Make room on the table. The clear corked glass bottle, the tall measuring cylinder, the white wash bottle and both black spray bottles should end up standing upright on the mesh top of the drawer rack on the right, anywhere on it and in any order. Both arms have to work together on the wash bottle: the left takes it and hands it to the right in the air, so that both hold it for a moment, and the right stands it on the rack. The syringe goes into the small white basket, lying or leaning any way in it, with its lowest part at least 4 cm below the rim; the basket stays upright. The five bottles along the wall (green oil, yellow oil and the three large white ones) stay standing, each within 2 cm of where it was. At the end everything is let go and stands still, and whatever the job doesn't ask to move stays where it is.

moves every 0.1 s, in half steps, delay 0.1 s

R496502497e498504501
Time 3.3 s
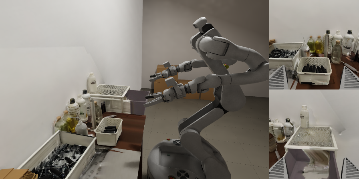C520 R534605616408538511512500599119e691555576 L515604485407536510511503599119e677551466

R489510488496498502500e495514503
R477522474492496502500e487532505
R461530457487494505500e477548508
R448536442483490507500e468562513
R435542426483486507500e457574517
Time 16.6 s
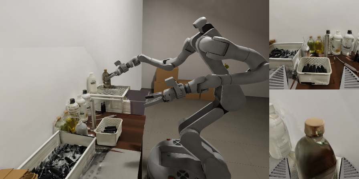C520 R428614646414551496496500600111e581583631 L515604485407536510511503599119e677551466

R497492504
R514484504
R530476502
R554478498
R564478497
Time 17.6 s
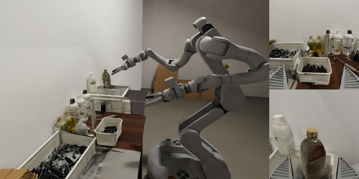C520 R447597648413550497497500600090e592585636 L515604485407536510511503599119e677551466

R526462493501500497486
R512478493500498500486e502490517
R503488494498498501486e507492517
R502502499500500500486
R502508495499500498486
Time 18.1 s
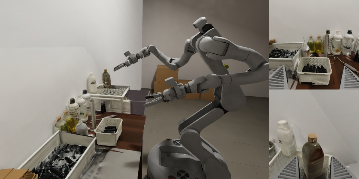C520 R450592648414550498497499600061e593584639 L515604485407536510511503599119e677551466

R501508493499498498486
R501508490499498498486
R502504495500498500489
R501502497500500500495
hold
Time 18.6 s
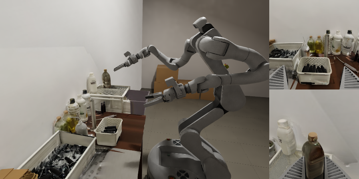C520 R451592647414550497497500600038e593584639 L515604485407536510511503599119e677551466

hold
hold
hold
R498508488e499502498
R491532455501496497500e500510487
R484562408502492495500e498518471
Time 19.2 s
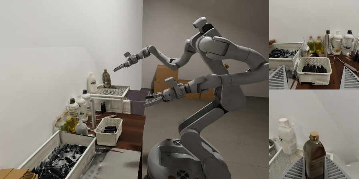C520 R450596643415552496495500600038e593585636 L515604485407536510511503599119e677551466

R483584368502490495500e500526459
R487588334502486495500e502532449
R499592305500484496500e505532443
R511584294501484497500e509532441
R524572293499486498500e511528441
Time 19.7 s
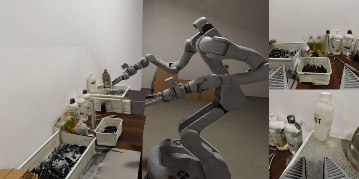C520 R450620599419557487482498598038e594592626 L515604485407536510511503599119e677551466

R537558305496486497500e513524445
R541540328496488500500e513520452
R535526367496490500500e512514464
R523514421497494499500e506508478
R507502471e501504490
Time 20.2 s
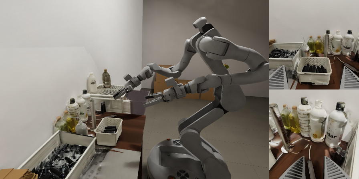C520 R459632561422559477472500596038e597596615 L515604485407536510511503599119e677551466

R499496494
R496496502
R496496502
R496496502
R496496502
R496496502
R498498501
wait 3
R494518501501500497500
R488534499503500494500
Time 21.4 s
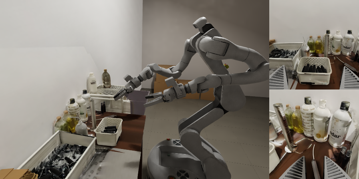C520 R459632560422559477472500596038e596596613 L515604485407536510511503599119e677551466

R484554495505500488500
R482562492503500485500
R480566493505500484500
R479566491505498484500
R477564492506498485500
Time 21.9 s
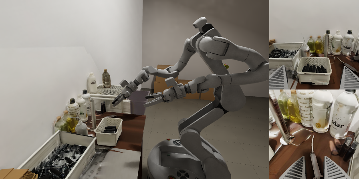C520 R455648558430569480472500596038e588594609 L515604485407536510511503599119e677551466

R477562495504500486500
R473560492502500487500
R467558490503500489500
R462552489502500495500
R461546487
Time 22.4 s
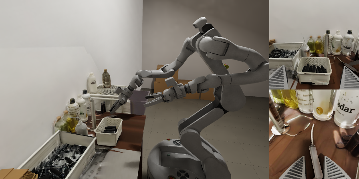C520 R448664557437576482472500596038e578590602 L515604485407536510511503599119e677551466

R466536491
R470528491
R480518493
R487512493
R494506497502500499470
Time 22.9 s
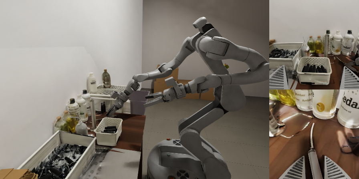C520 R442671555437576482473500596038e572586597 L515604485407536510511503599119e677551466

R499502498502500499470
R500502500502498499488
R503504501502498499493
R503504501500500500493
R503504501500500500493
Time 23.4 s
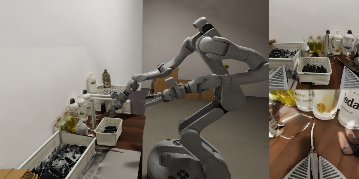C520 R442671555437576482472500596016e571586597 L515604485407536510511503599119e677551466

R503486501
R501468502
R503442501
R504424500
R504432498
R504450498
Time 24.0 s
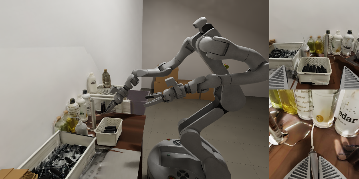C520 R442657555437576482472499596016e571585599 L515604485407536510511503599119e677551466

R502474499
R500490500
hold
hold
hold
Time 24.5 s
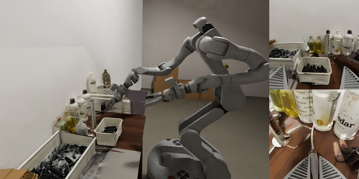C520 R442654555437576482472500596016e571585599 L515604485407536510511503599119e677551466

hold
R502492483497498499506
R507486467497494499500
R512478446496492500500
R515476435494490501500
R518478429494488501500
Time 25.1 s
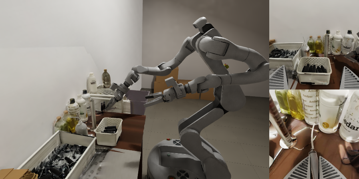C520 R443649547438575477468502595016e570585598 L515604485407536510511503599119e677551466

R520480428494488501500
R519480426494488501500
R518482424494488501500
R518482424494488501500
R516482425492488502500
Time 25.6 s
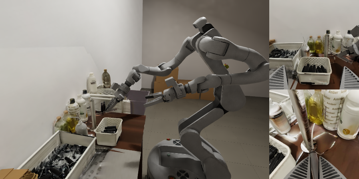C520 R447645531440573468460507591016e570584594 L515604485407536510511503599119e677551466

R516482425491488500500
R515484426493488499500
R514486424493488499500
R512486425494490501500
R512488425494490501500
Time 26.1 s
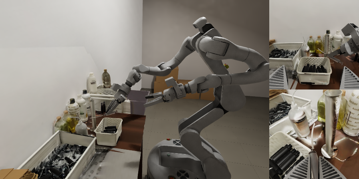C520 R451641513443571458451512586016e568582590 L515604485407536510511503599119e677551466

R514490424493488499500
R508490427493488499500
R507490428494490501500
R510502431496490500500
R516514432496488497500
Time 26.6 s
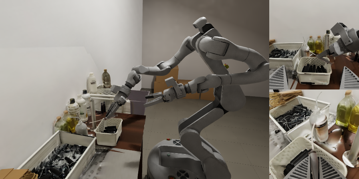C520 R454640496449569449444518581016e566579584 L515604485407536510511503599119e677551466

R514536454502492495500
R511548474504494495500
R508534486
R505530497504500498500
R506534503505500497500
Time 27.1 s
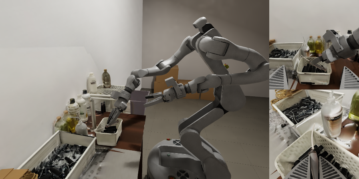C520 R457649490454572448441519579016e565576578 L515604485407536510511503599119e677551466

R506536503505498497500
R504528503504498498500
R501516502
R502512499503500501500
R503514501504500500500
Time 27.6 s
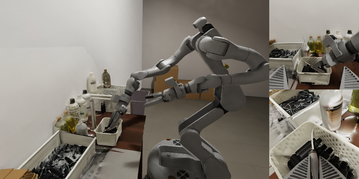C520 R458655491456574450442519579016e565575577 L515604485407536510511503599119e677551466

R503516501e492494502
R501514502e491494505
R493508508
R498510505502500499500
R503514501
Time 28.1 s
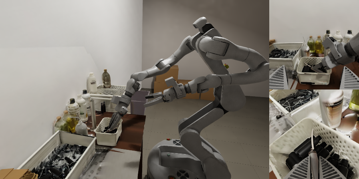C520 R459658491456576451442517580016e564574577 L515604485407536510511503599119e677551466

R503508496
R503504496
hold
hold
hold
R501502497500498500518
